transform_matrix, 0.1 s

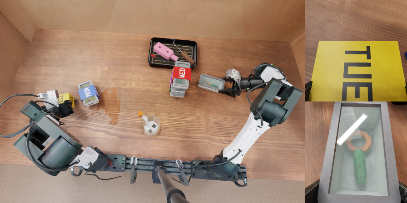R 413 -315 44, 20 74 -65, 97 -25 1, 71. L 255 484 55, 69 18 -70, 30 -95 6, 81. Camera -19 39 858, 37 1 -93, 6 -100 1
right matrix: 0.155 0.968 0.196 0.413 0.629 -0.250 0.736 -0.315 0.762 0.010 -0.648 0.044; gripper: 0.071
left matrix: 0.658 0.301 0.690 0.255 0.249 -0.952 0.177 0.484 0.710 0.056 -0.702 0.055; gripper: 0.081

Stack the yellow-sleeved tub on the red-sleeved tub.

right matrix: 0.154 0.968 0.197 0.414 0.629 -0.250 0.736 -0.315 0.762 0.011 -0.648 0.050; gripper: 0.030
left matrix: 0.639 0.174 0.749 0.261 0.112 -0.985 0.134 0.478 0.761 -0.002 -0.649 0.110; gripper: 0.040
